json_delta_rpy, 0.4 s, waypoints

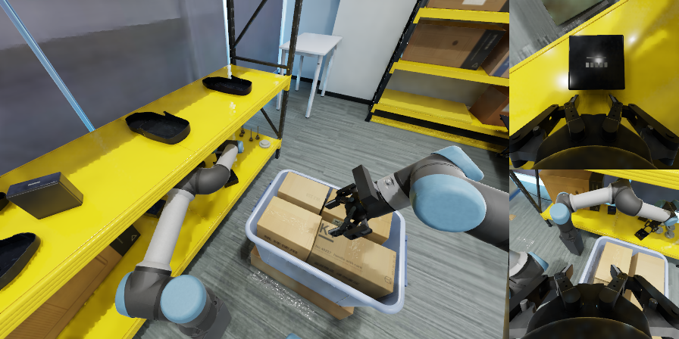R 337 -45 6, -20 54 -82, 94 35 0, 76. L 732 662 -511, -15 -25 -96, -84 54 -1, 60. Camera -18 5 487, 62 34 -71, 49 -87 1

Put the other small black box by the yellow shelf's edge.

{"right": {"position": {"x": 0.6, "y": -0.7, "z": 0.5}, "rotation": {"roll": -0.1, "pitch": -0.1, "yaw": -0.2}}, "left": {"position": {"x": -13.9, "y": -31.2, "z": 2.4}, "rotation": {"roll": -4.7, "pitch": 3.7, "yaw": -4.3}}}
